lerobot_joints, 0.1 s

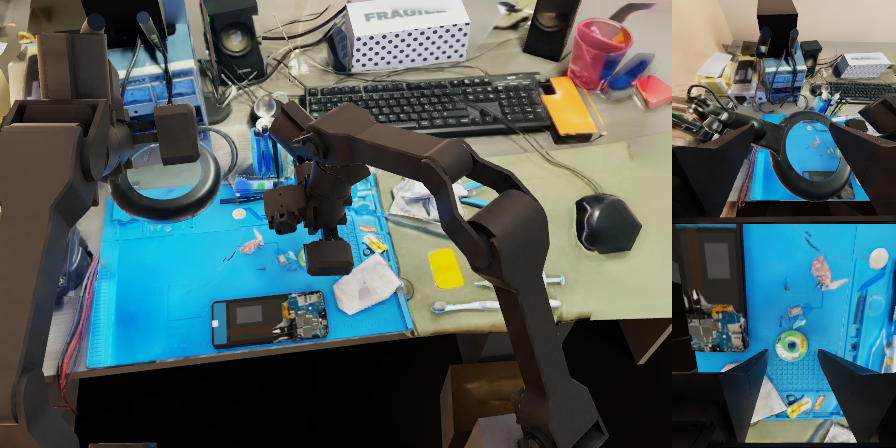R joints 33 123 96 -58 -8 -57, 347 2 37, 0 17 -99, 100 0 0, 58. L joints -8 71 81 -52 -5 -6, 343 221 302, 75 -1 -66, 1 -100 2, 86. Camera -223 53 859, 59 -8 -80, -14 -99 0
{"right_j1.pos": 32.9, "right_j2.pos": 123.0, "right_j3.pos": 95.7, "right_j4.pos": -57.8, "right_j5.pos": -8.2, "right_j6.pos": -56.7, "right_grip.pos": 67, "left_j1.pos": -7.6, "left_j2.pos": 70.9, "left_j3.pos": 81.2, "left_j4.pos": -51.6, "left_j5.pos": -5.1, "left_j6.pos": -6.0, "left_grip.pos": 100}

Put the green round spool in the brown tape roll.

{"right_j1.pos": 33.0, "right_j2.pos": 123.7, "right_j3.pos": 95.7, "right_j4.pos": -57.3, "right_j5.pos": -8.2, "right_j6.pos": -56.5, "right_grip.pos": 67, "left_j1.pos": -7.6, "left_j2.pos": 70.9, "left_j3.pos": 81.2, "left_j4.pos": -51.6, "left_j5.pos": -5.1, "left_j6.pos": -6.0, "left_grip.pos": 100}
